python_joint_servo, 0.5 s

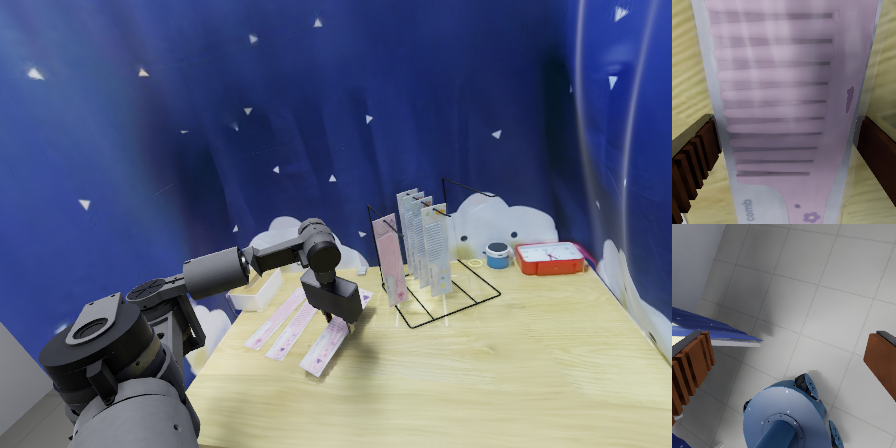R joints 92 9 -114 -65 -123 -107, 314 -486 417, 56 1 -83, -44 -85 -30, 68. L joints -14 9 -101 -78 87 -38, 420 613 51, 8 18 -98, 32 -94 -15, 59. Base. Head 56 32. Camera 161 33 596, 44 80 -40, 79 -56 -24
right.servo_j([1.603, 0.165, -1.985, -1.128, -2.143, -1.868])
right.gripper.move(0.068)
left.servo_j([-0.249, 0.149, -1.762, -1.353, 1.514, -0.671])
left.gripper.move(0.059)
base.move(0.000, 0.000, 0.000)
head.move(0.977, 0.559)

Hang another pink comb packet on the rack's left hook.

left.servo_j([-0.211, 0.295, -2.062, -0.967, 1.786, -1.435])
left.gripper.move(0.048)
